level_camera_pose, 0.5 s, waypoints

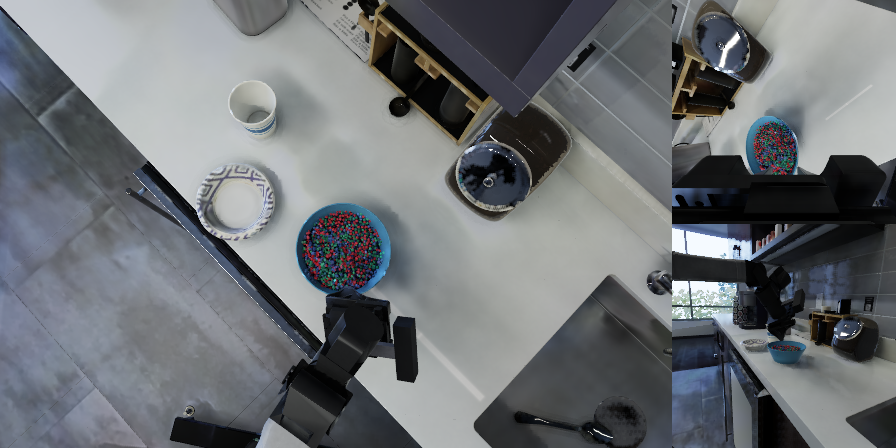R 19 875 38, 38 76 53, 11 53 -84, 38. Camera 1178, 0 98 19, 100 0 0
R505719260538576553511553416038

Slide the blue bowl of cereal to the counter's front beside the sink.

R504726260534580549509549413038
